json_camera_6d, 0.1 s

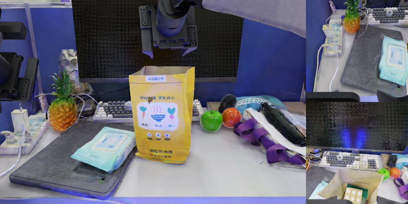R 36 -120 660, -2 6 100, 100 -8 3, 74. L -305 16 586, -1 35 94, 100 1 0, 72. Camera 450, 0 -94 -35
{"right": {"position": [0.036, -0.120, 0.660], "rotation": [-0.077, -0.995, 0.056, 0.997, -0.076, 0.028], "gripper": 0.074}, "left": {"position": [-0.305, 0.016, 0.586], "rotation": [0.004, -0.936, 0.351, 1.000, 0.006, 0.004], "gripper": 0.072}}

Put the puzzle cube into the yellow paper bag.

{"right": {"position": [0.036, -0.131, 0.636], "rotation": [-0.032, -0.998, 0.049, 0.999, -0.031, 0.014], "gripper": 0.074}, "left": {"position": [-0.305, 0.016, 0.586], "rotation": [0.005, -0.936, 0.352, 1.000, 0.007, 0.004], "gripper": 0.073}}
